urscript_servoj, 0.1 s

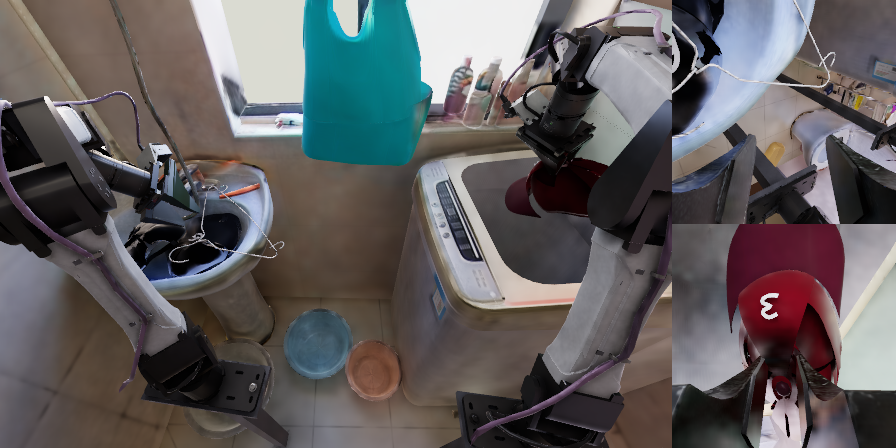R joints -6 118 121 -70 12 -44, 443 -376 674, 35 -24 -90, 50 -77 40, 23. L joints 43 108 88 -76 40 29, 287 403 612, 38 -52 -76, 14 -79 60, 57. Camera -107 5 1034, 68 11 -73, 13 -99 -3
servoj([-0.1038, 2.0567, 2.1085, -1.2267, 0.2031, -0.7617]) # right
rq_move(186) # right
servoj([0.7491, 1.8828, 1.5440, -1.3253, 0.6990, 0.5086]) # left
rq_move(88) # left

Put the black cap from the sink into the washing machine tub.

servoj([-0.0982, 2.1551, 2.0946, -1.1584, 0.2322, -0.7075]) # right
rq_move(255) # right
servoj([0.7704, 1.9242, 1.6160, -1.2835, 0.6506, 0.4664]) # left
rq_move(87) # left
